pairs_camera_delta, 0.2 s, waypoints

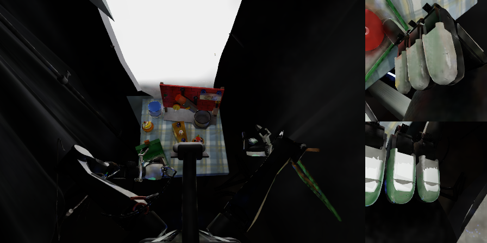R 358 50 1023, 7 -65 76, 71 -50 -49, 60, tips 47 121 71, 59 41 84, 27 85 -5, 45 78 -12, 57 81 -32. L -135 231 1076, 7 22 97, 98 19 -11, 39, tips 36 -106 74, 40 -43 81, 18 -76 6, 34 -76 -8, 48 -75 -21. Camera 1076, -1 -47 -88

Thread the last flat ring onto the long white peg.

R: position x=+0 y=+0 z=+0 grip=+2 thumb thumb_x=+0 thumb_y=-1 thumb_z=+0 index index_x=+0 index_y=+0 index_z=+0 | L: position x=-1 y=-3 z=-5 rotation rx=-0.1 ry=-0.3 rz=+0.1 grip=-39
